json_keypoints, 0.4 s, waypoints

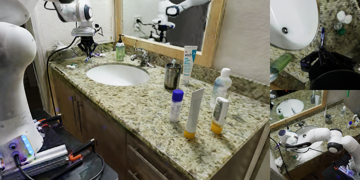R 595 451 47, 3 0 -100, -65 76 -2, 12. Camera -89 -585 377, 67 60 -43, 68 -74 2
{"arm": {"points": [590.9, 451.8, 166.5, 605.4, 439.5, 47.0, 584.8, 463.5, 46.2]}}

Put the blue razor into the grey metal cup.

{"arm": {"points": [585.3, 448.9, 173.7, 593.1, 440.2, 53.8, 579.8, 455.2, 53.6]}}
